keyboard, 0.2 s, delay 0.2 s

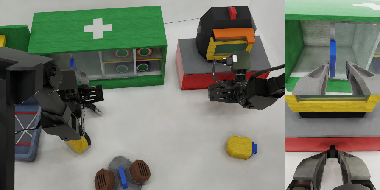R 257 781 551, -4 71 71, 100 0 5, 24. L -189 707 539, -10 19 98, 99 1 10, 25. Camera 826, 0 83 55, 100 0 0

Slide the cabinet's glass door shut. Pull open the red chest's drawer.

R> x24 L> d16 w1 x1
